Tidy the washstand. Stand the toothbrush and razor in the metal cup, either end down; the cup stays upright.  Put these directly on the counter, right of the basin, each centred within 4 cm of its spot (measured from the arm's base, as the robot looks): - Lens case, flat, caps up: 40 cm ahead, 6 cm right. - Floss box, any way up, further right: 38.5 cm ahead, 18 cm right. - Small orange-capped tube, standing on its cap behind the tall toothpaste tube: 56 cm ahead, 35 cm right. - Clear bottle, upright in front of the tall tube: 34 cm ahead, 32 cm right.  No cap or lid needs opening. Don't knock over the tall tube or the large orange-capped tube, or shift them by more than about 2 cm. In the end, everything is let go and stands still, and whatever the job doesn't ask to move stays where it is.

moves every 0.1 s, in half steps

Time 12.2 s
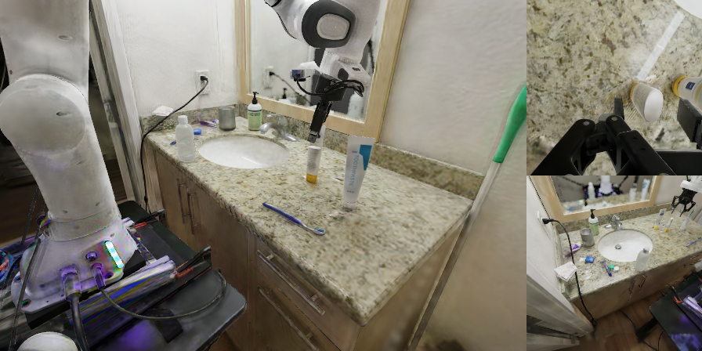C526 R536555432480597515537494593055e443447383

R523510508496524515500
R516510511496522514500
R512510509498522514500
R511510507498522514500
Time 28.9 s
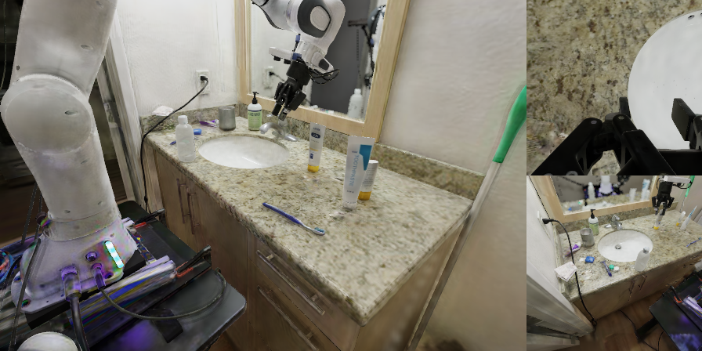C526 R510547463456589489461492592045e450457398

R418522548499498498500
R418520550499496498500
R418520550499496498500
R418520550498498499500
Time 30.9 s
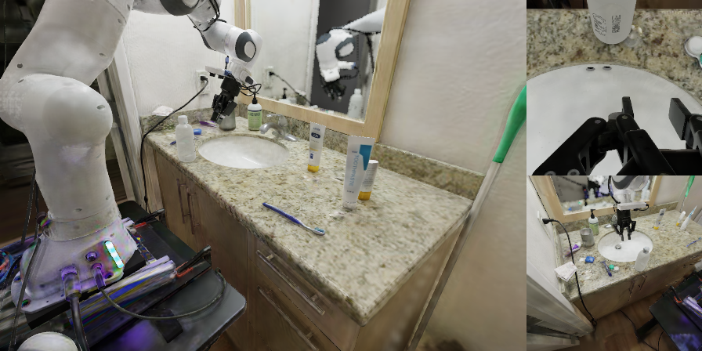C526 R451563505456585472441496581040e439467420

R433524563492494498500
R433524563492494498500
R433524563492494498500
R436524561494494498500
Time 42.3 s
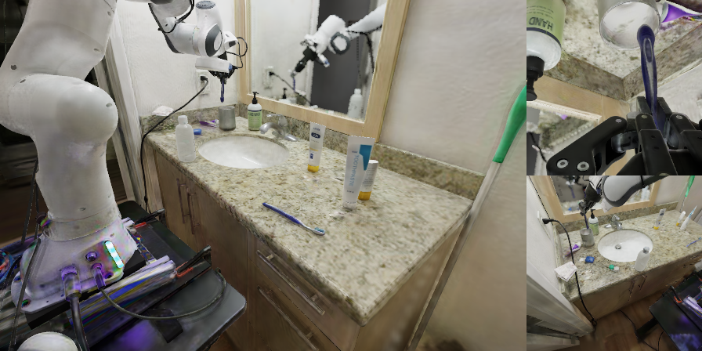C526 R455534570505578562402491519013e429460418

R508504523514492479490
R506508522512492480490
R503508519508494486490
R499506518503494488490
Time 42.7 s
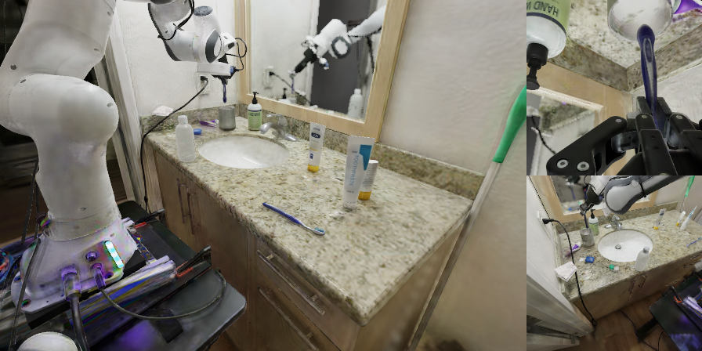C526 R457535570509574567401496517013e429460419

R497504518502496492490
R499502518502496492490
R499502518500496494490
R499502518500496494490
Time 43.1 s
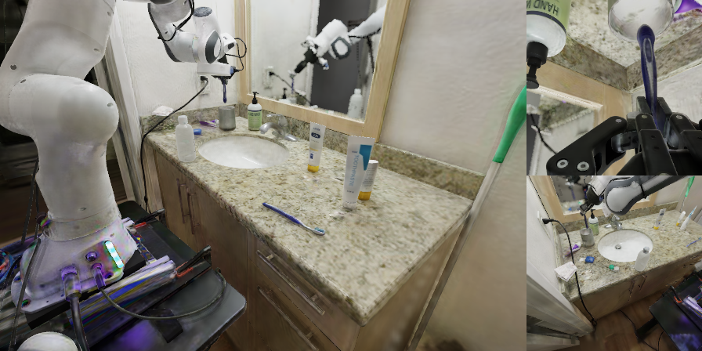C526 R456535570509573567401497516013e429460419

R499502518500496494490
R499502518500498494490
R499502518500498494490
R499502518500498494490
R497502518500498494490
R497502518
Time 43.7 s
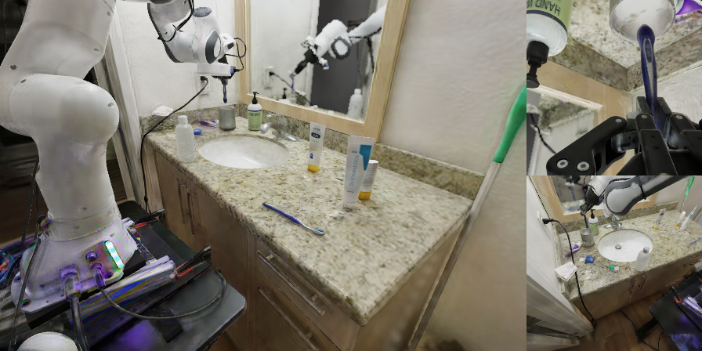C526 R456535570509574567401499515013e428461419

R497500518
R499500518
R502500517
R502500517
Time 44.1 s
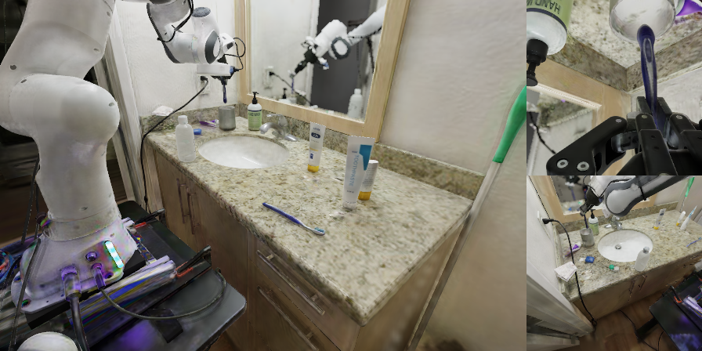C526 R456535571510574567401500515013e428461419

R502500517
R502500517
R502500517
R502500515
R501502511
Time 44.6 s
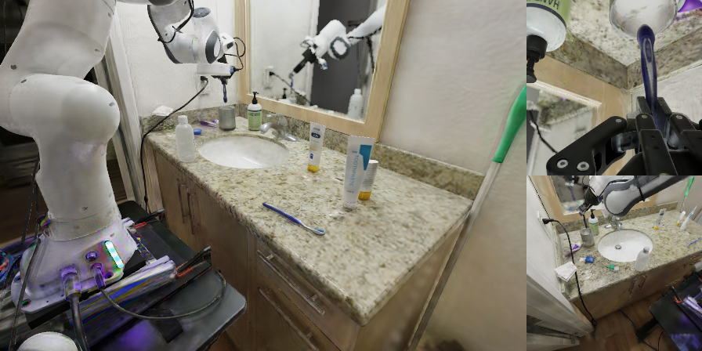C526 R456535572510573567401500515013e428461420

R500502506
hold
hold
hold
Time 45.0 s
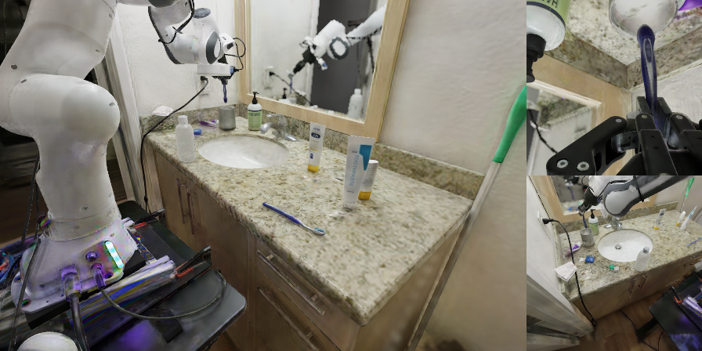C526 R456535573510573568401500515013e428462420

hold
R503530503
R507560506
R508582508
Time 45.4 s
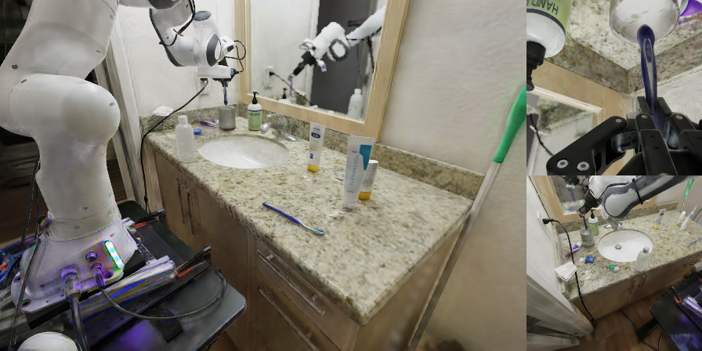C526 R457539573510574567401500515013e429463422

R506594510
R504594509
R500584508
R500562506
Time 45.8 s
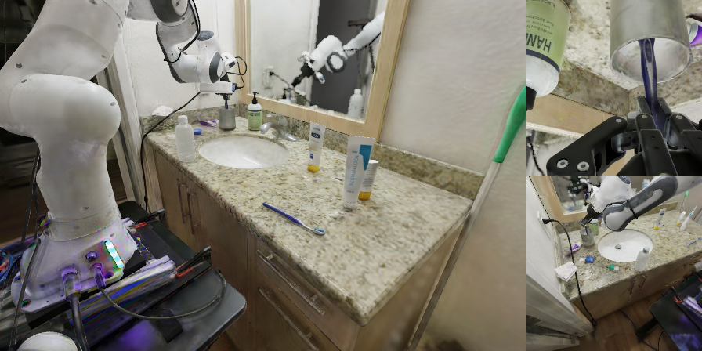C526 R457554573510574566401500515013e430469426

R501548504
R501536504
R503530505
R503522505
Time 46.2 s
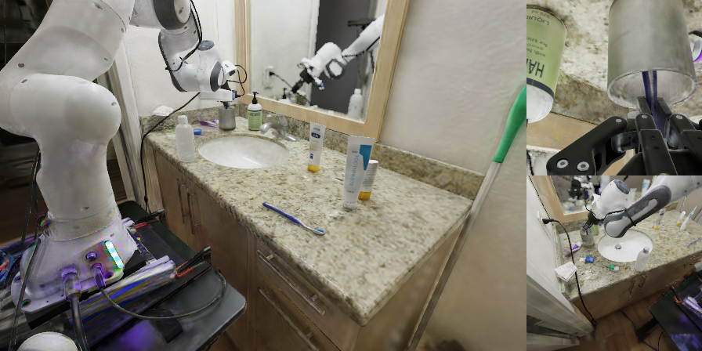C526 R457561573510574566401500515013e431472429

R503518503
R503516503
R501514502
R501514502
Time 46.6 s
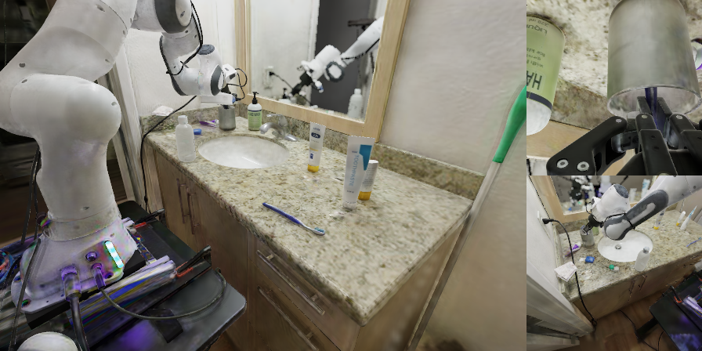C526 R457564573510574566401500515013e431474430

R501512502
R503512503
R503508503
R503504503
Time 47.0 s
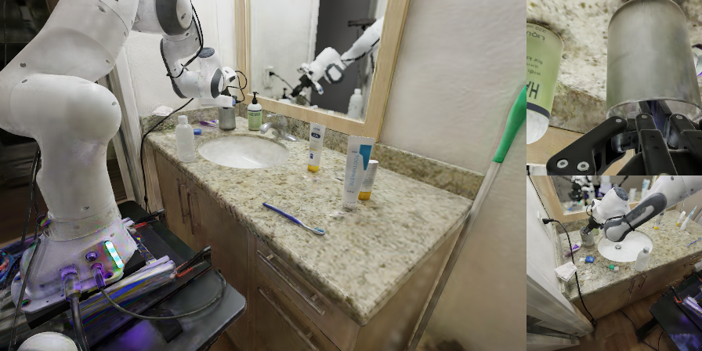C526 R457567573510574566401500515013e431475430

R503500503504500501514
R503498503504500501510
R501496502504500501510
R501496502
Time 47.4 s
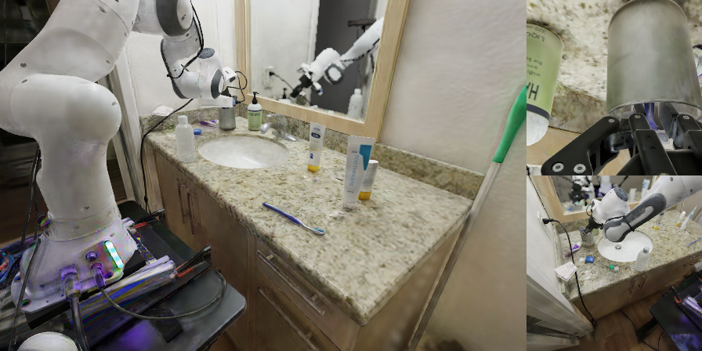C526 R457567573510574566401500515022e431475431

hold
hold
hold
hold
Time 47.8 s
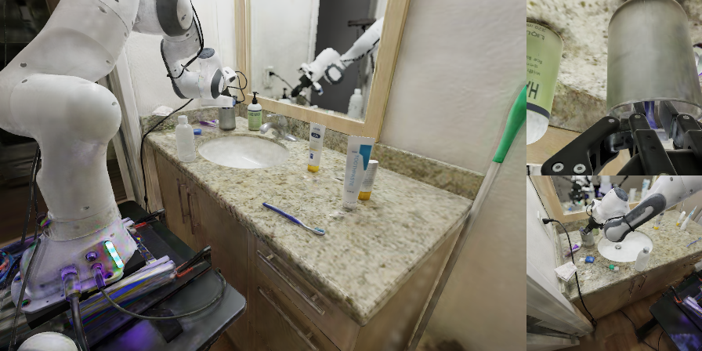C526 R457567574510574567401500515022e431475431

hold
hold
hold
hold
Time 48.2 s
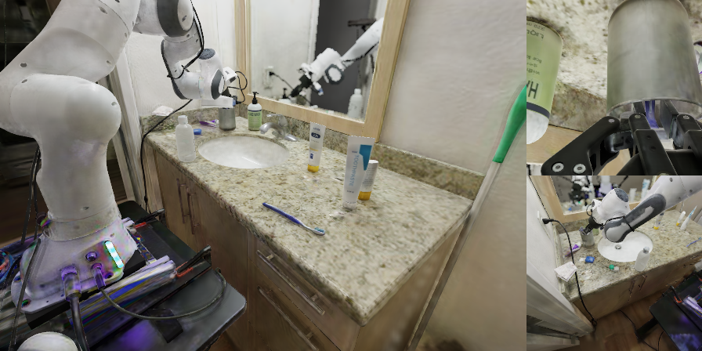C526 R457566574510573567401500515022e431476431

hold
hold
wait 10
R497480481498500501500
R495458464495502503500
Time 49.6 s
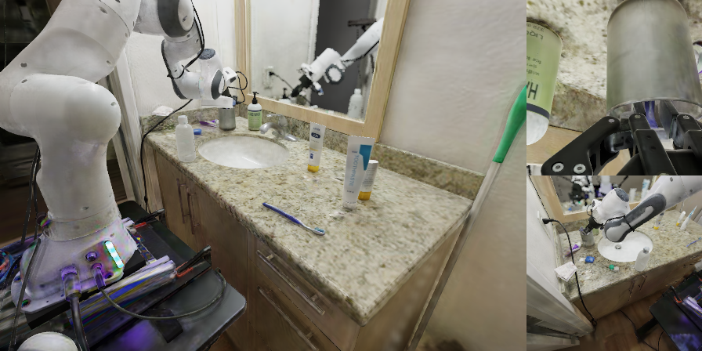C526 R457566574510573568401499515022e432475430

R492448452485512510500
R489446443474522520500
R479454440465530528500
R473460441462536531500
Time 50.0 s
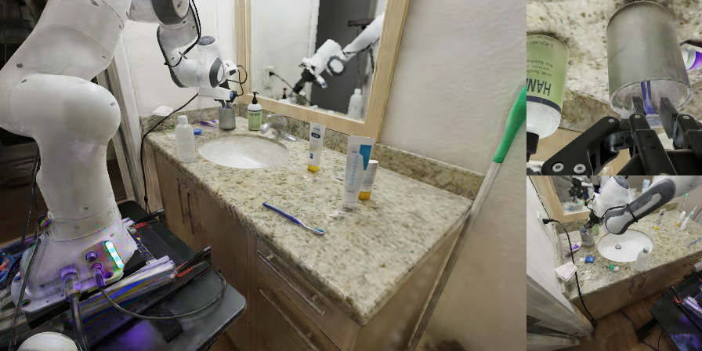C526 R456560568509580559403493524022e430469426

R465474447462538531508
R461484454462540531508
R452496462465542530512
R447504467465544528506
